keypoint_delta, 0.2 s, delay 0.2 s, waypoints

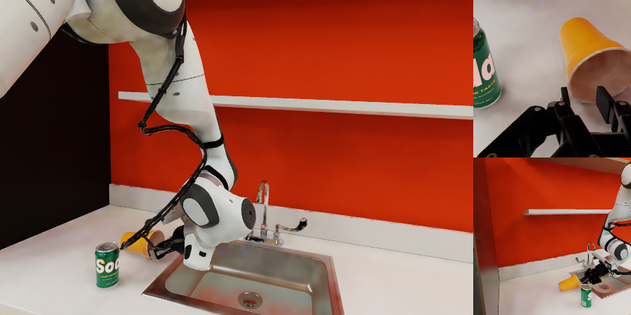R -212 383 684, -74 50 45, 50 -5 87, 35. Camera 437, 1 15 99, 100 -5 0

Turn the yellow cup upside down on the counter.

R469394545578593434586591466
